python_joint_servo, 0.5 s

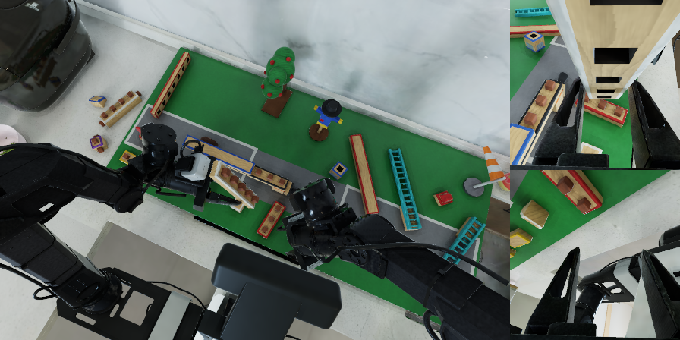R joints 51 104 -77 38 5 96, 222 -37 132, -13 36 -92, -74 -65 -15, 49. L joints -19 93 -26 -51 -58 25, 276 92 192, 14 -97 -19, -98 -16 12, 31. Camera 179 19 740, 27 10 -96, 35 -94 0
right.servo_j([0.895, 1.816, -1.346, 0.663, 0.088, 1.678])
right.gripper.move(0.049)
left.servo_j([-0.337, 1.616, -0.461, -0.894, -1.010, 0.431])
left.gripper.move(0.031)

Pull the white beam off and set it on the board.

right.servo_j([0.765, 1.674, -1.191, 0.514, 0.318, 1.889])
right.gripper.move(0.050)
left.servo_j([-0.430, 1.795, -0.505, -1.141, -1.073, 0.376])
left.gripper.move(0.000)
